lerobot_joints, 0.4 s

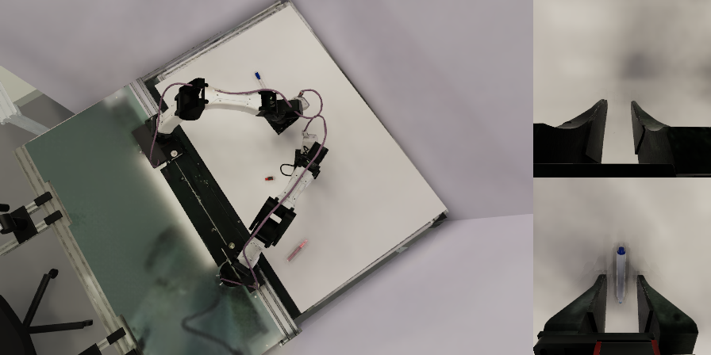R joints 23 122 87 -37 -9 -29, 402 -122 23, 22 28 -93, -80 60 -1, 36. L joints -30 126 105 -51 -9 -31, 411 75 65, 34 -1 -94, 4 -100 2, 36. Camera 129 -266 1318, 10 15 -98, 84 -55 0
{"right_j1.pos": 23.5, "right_j2.pos": 121.7, "right_j3.pos": 87.1, "right_j4.pos": -37.1, "right_j5.pos": -9.2, "right_j6.pos": -28.7, "right_grip.pos": 39, "left_j1.pos": -30.4, "left_j2.pos": 126.1, "left_j3.pos": 104.5, "left_j4.pos": -50.6, "left_j5.pos": -9.0, "left_j6.pos": -31.3, "left_grip.pos": 39}

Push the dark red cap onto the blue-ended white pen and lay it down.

{"right_j1.pos": 23.4, "right_j2.pos": 123.5, "right_j3.pos": 86.7, "right_j4.pos": -36.0, "right_j5.pos": -9.3, "right_j6.pos": -28.8, "right_grip.pos": 39, "left_j1.pos": -31.6, "left_j2.pos": 127.6, "left_j3.pos": 104.1, "left_j4.pos": -48.9, "left_j5.pos": -10.3, "left_j6.pos": -30.1, "left_grip.pos": 39}
